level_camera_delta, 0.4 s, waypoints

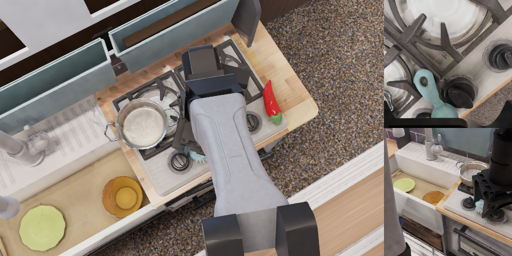R 15 739 127, 1 100 4, 96 0 -27, 53. Camera 767, 0 97 24, 100 0 0

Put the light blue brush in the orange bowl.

R499500506498498500501
